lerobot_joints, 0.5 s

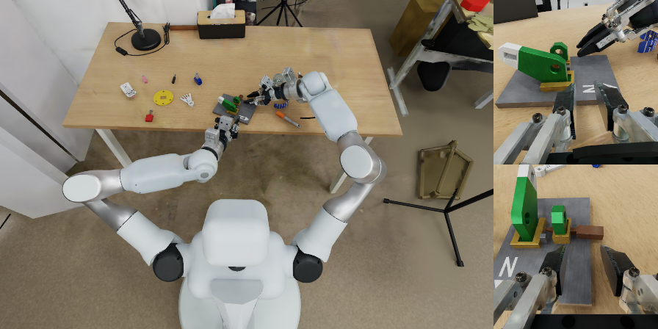R joints -106 -63 68 65 113 -18 -56, 642 -28 31, 27 80 -54, 94 -35 -5, 36. L joints 115 42 -110 -126 -135 8 -56, 535 17 41, 89 -34 -30, -36 -93 0, 19. Camera -131 -18 877, 48 -1 -88, 0 -100 1
{"right_j1.pos": -106.2, "right_j2.pos": -62.9, "right_j3.pos": 68.1, "right_j4.pos": 64.6, "right_j5.pos": 113.2, "right_j6.pos": -18.0, "right_j7.pos": -56.2, "right_grip.pos": 36, "left_j1.pos": 115.0, "left_j2.pos": 42.4, "left_j3.pos": -109.9, "left_j4.pos": -126.4, "left_j5.pos": -135.1, "left_j6.pos": 8.3, "left_j7.pos": -56.3, "left_grip.pos": 19}

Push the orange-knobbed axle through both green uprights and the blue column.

{"right_j1.pos": -95.8, "right_j2.pos": -60.3, "right_j3.pos": 62.6, "right_j4.pos": 68.6, "right_j5.pos": 108.8, "right_j6.pos": -28.6, "right_j7.pos": -57.2, "right_grip.pos": 35, "left_j1.pos": 115.3, "left_j2.pos": 38.2, "left_j3.pos": -109.0, "left_j4.pos": -126.1, "left_j5.pos": -131.5, "left_j6.pos": 10.1, "left_j7.pos": -52.0, "left_grip.pos": 60}
